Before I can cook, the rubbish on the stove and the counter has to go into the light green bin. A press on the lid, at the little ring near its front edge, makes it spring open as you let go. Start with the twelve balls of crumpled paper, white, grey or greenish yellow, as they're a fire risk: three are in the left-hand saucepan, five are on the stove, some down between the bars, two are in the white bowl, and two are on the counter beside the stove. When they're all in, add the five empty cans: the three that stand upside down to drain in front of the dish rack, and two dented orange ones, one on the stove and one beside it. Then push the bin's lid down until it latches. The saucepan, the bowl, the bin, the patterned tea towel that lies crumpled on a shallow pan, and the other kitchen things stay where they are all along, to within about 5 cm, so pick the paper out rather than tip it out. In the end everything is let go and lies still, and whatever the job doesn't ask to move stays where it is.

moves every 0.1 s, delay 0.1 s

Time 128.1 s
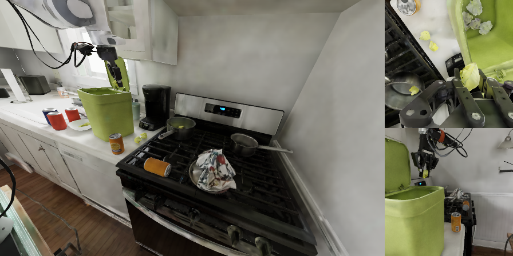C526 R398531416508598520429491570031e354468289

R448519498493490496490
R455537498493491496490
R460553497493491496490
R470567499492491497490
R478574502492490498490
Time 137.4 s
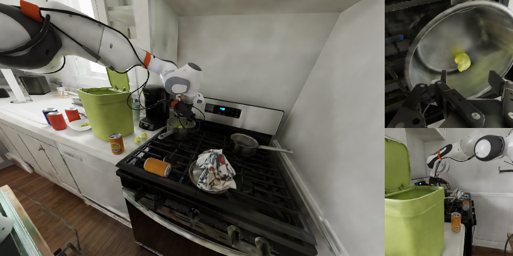C526 R492580425488592538416470545071e402501332

R497513506500500499493
R496527513500501498493
R495536517
R495541520500501498500
R497539519
R499536518501501498500
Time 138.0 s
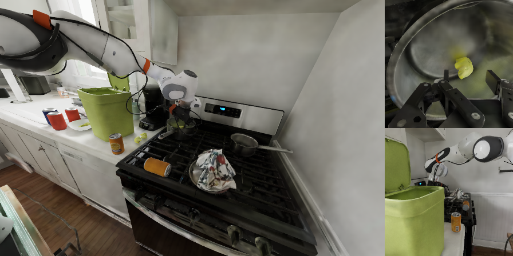C526 R489591429491592537415473545063e401503335

R501530515
R501525514
R501519512
R502515511
R502509509
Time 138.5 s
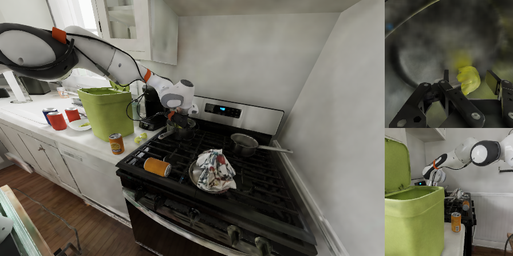C526 R488600432492593537415474546063e402507337

R503505508
R503503507502500501460
R503503507502500501460
R503504507502499501460
R502504506501499501460
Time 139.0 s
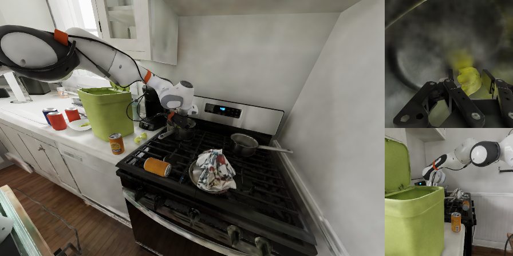C526 R489600433492592538415474546041e402507338

R502504506501499501460
R503504505501499501466
R503504505501499501466
R503504504501499501466
R502504503
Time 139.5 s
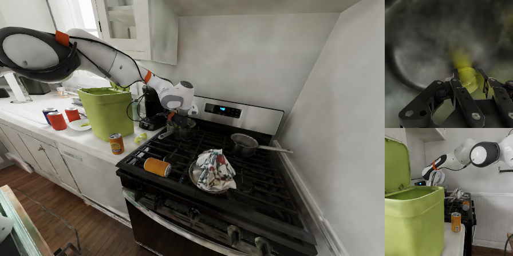C526 R489600434492592539415474546035e402508338

R501504501
R500504500
R499504499
R499504499
R499504498
